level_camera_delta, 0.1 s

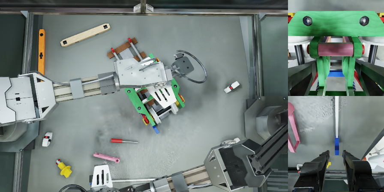R -165 806 -197, -51 86 -1, 2 1 -100, 28. L 33 743 116, 0 100 0, 52 0 -85, 53. Camera 845, 1 99 13, 100 -1 0

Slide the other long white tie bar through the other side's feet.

R498515499500500499501 L500500500500500500493
